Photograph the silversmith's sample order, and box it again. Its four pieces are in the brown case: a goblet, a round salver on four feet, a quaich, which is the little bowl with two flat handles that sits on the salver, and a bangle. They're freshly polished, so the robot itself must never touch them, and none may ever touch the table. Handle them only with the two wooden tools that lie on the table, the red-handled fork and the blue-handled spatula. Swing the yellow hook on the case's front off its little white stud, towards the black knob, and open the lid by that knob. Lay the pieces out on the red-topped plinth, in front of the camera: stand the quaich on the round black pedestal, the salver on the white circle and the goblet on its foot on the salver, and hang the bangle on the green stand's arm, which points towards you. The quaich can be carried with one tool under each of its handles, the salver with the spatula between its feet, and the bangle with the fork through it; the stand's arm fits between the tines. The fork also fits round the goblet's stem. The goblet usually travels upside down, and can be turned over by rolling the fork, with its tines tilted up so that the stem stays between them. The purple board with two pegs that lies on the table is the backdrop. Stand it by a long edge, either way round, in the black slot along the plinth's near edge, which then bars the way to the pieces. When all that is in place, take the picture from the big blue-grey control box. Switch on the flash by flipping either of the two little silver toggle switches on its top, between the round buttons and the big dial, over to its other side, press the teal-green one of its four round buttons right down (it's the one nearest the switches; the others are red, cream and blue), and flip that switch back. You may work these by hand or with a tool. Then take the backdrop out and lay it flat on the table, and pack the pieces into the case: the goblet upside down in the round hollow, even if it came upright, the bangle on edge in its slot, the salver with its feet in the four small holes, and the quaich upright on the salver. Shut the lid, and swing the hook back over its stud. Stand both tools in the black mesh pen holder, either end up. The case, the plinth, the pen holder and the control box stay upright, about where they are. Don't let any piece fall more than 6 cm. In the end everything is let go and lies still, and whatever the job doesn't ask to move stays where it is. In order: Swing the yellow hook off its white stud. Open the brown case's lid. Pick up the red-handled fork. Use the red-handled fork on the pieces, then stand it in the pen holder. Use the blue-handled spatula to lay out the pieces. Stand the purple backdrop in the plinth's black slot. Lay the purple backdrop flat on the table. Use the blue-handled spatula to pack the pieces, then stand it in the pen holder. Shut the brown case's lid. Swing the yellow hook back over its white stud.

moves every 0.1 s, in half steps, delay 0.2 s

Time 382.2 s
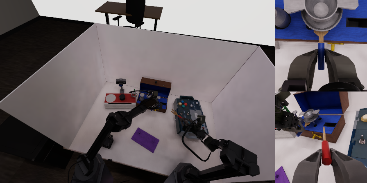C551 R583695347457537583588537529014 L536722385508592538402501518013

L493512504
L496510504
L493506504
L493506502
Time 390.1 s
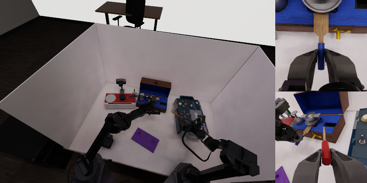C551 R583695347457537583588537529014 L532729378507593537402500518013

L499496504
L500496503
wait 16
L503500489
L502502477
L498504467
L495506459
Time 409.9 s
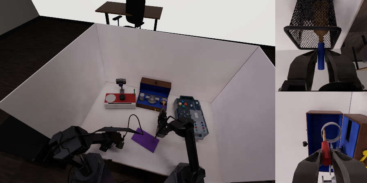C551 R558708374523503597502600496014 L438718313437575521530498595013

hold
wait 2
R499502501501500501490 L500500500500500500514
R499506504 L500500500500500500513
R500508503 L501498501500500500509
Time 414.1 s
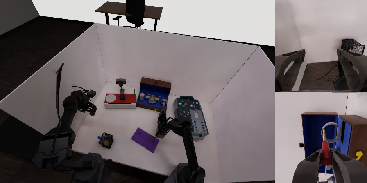C551 R558712374524503597501600497014 L418687347497600499406498533068

L485476527511492497500
L483476529510492496500
L486480523508494497500
L489484520508496500500
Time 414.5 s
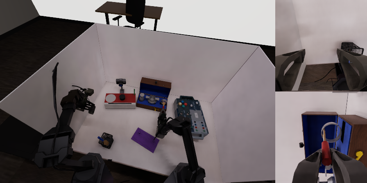C551 R558712374524503597501600497014 L417686350500600502404500528068

L492484514508498500500
L493484516507500501500
L493484516507498501500
L492484514507498501500
L495488511
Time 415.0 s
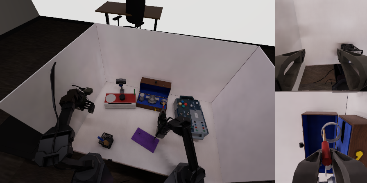C551 R558712374524503597501600497014 L416685351501600503404500527068

L496492507
L499494504
L500496503
L499496501
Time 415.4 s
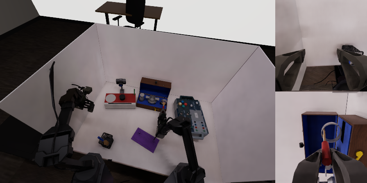C551 R558712374524503597501600497014 L416684352500600505404499526068

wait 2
R501504501
R501510504
R501516504
R500520503
R497520503
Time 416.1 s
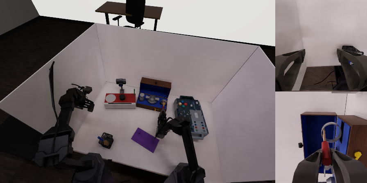C551 R559714374524503597501600496014 L415684352500600506404499526068

R499520501
R497516503
R497516503499500501490
R500516503
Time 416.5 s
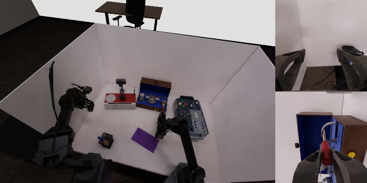C551 R558718374524503597501600496014 L415684352500600506404499526068

R499516501497500503490
R499512501
R500504503
R500504500
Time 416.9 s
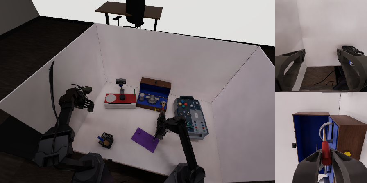C551 R558720374524504597501600495014 L415684352500600506403499526068

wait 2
R501500499
R503496497
R495494482
R487490465503498500490
R482492455501496499490
R477496452
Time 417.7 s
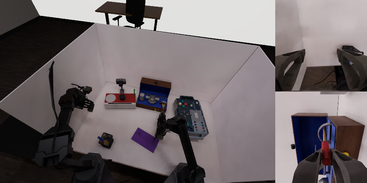C551 R559720372525505597500600495014 L415684352500600506403499526068

R485490446493494502490
R491486441487492502490
R488456441480482500490
R485434441476474499490
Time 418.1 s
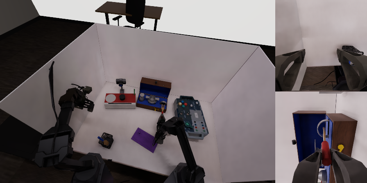C551 R557720364522508597500600492014 L415684352500600506403499526068

R484422442473468499490
R479424441470466499490
R472436442472464498490
R467444445472464498490
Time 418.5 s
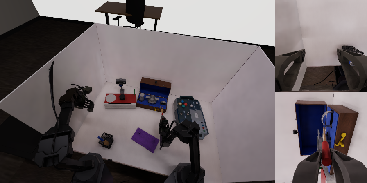C551 R553707355505524597502597476014 L415684352500600506403499526068

R455458448476462490490
R446466453480458489490
R432474461486458486490
R423476470488458486490
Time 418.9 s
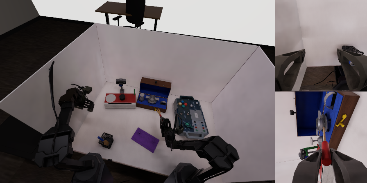C551 R547698348488536592509593465014 L415684352500600506403499526068

R442484483493470490490
R442486483496470487490
R436488480496466485490
R422486474495460482490
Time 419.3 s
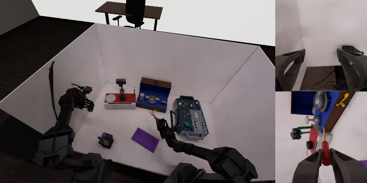C551 R538695343472544585523589461014 L415684352500600506403499526068

R420484476494458480490
R422484474495458479490
R423484476497458480490
R425492474495458479490
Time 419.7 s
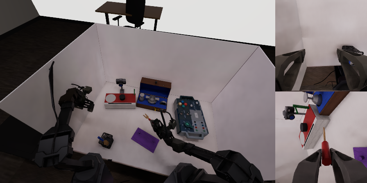C551 R526694339459552575541584465014 L415684352500600506403499526068

R427498474495458476490
R426496476498458476490
R426492476498458476490
R429490476500460477490
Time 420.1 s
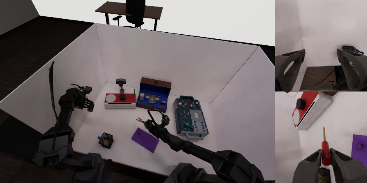C551 R515693335450560562559576474014 L415684352500600506403499526068

R429488476500460477490
R429488476501460476490
R432490476501460476490
R432488478502460477490
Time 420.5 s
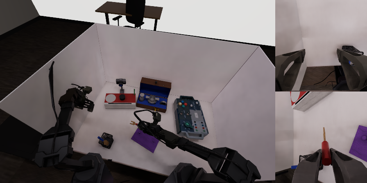C551 R502691330445569547575566491014 L415684352500600506403499526068

R432488476502460477490
R432486476503460480490
R432484476504460479490
R432486476504460479490
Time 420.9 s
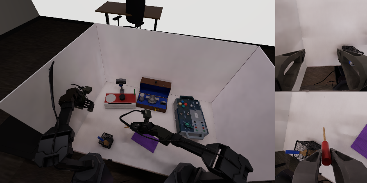C551 R493690326446576536583556507014 L415684352500600506403499526068

R432486476504460479490
R430484477507460479490
R430482477507462479490
R432482476508460480490
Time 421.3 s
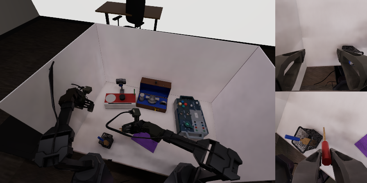C551 R481688322450583523585542531014 L415684352500600506403499526068

R433482474508460480490
R436480477507464482490
R443482478507468484490
R452482481507474487490
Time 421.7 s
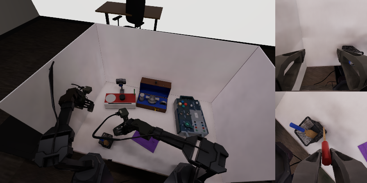C551 R471687319456588516581531549014 L415684352500600506403499526068

R467484488504484493490
R470484493504488496490
R470484496506488497490
R470484496506488500490
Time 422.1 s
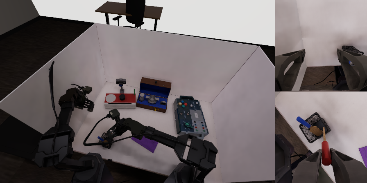C551 R465686316461591513576524560014 L415684352500600506403499526068

R472484495506488500490
R472482495506490500490
R473482493504490499490
R472484495504490499490
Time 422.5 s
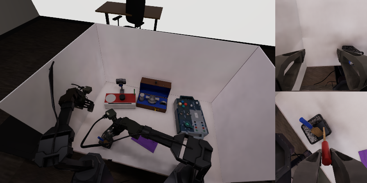C551 R462686316463592512573521565014 L415684352500600506403499526068

R479486493503492500490
R484486496504496501490
R489486497
R489486495
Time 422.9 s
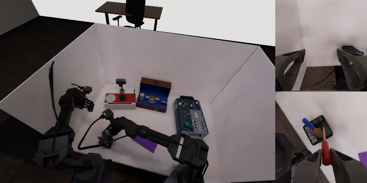C551 R459686316464593512571518568014 L415684352500600506403499526068

R489484495
R489484495
R491488494
R494492497
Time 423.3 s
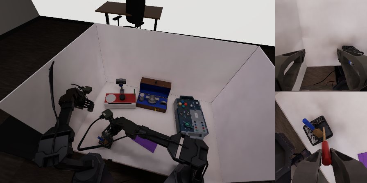C551 R459685316464592513570518569014 L415684352500600506403499526068

R497494500
R499496501
R500496503
hold
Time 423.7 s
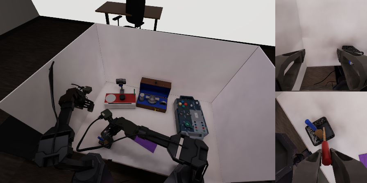C551 R458684315463592513570518569014 L415684352500600506403499526068

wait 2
R496518501499500499490
R492534503497500497490
R489548503497500494490
R487550504
R486552503497500494490
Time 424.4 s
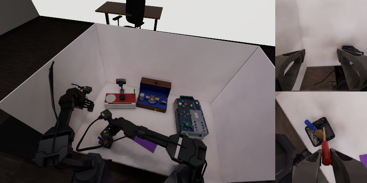C551 R457687315464593512570518569014 L415684352500600506403499526068

R485552504
R484552502498500493490
R484550502500500494490
R484552502498498493490
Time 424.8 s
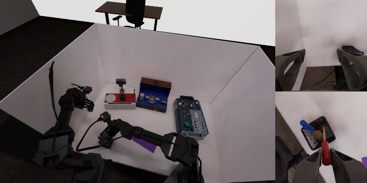C551 R455695316467594511571517568014 L415684352500600506403499526068

R484552502
R489534503
R490530502500500497490
R490530502499500496490
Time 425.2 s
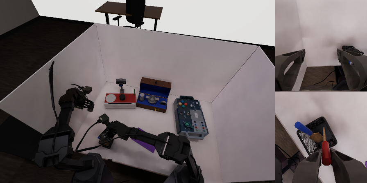C551 R453704317470595510572515568014 L415684352500600506403499526068

R492534500
R494522500
R494518500
R494516500
